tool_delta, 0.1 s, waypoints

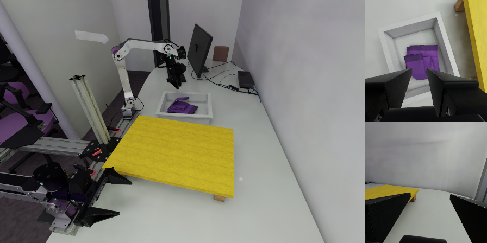R -170 466 222, 99 1 -12, -12 -7 -99, 89. L -25 489 928, 28 96 -5, -39 7 -92, 35. Camera 679, 0 64 77, 100 0 0

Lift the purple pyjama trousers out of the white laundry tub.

L519485510493502531500
